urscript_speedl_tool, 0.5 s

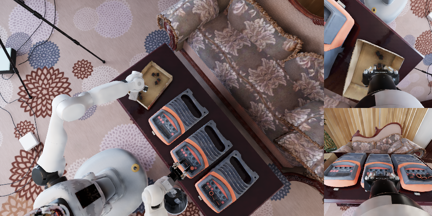R 140 1321 -48, 62 61 50, 63 1 -78, 38. L -123 1428 411, 5 99 16, -96 0 29, 25. Camera 1447, 0 98 20, 100 0 0

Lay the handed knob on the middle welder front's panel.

speedl(in_tool([0.025, -0.154, -0.036, 0.09, 0.33, -0.32]), a=5) # right
rq_move(157) # right
speedl(in_tool([-0.002, -0.001, -0.044, 0.01, 0.00, 0.00]), a=5) # left
rq_move(231) # left
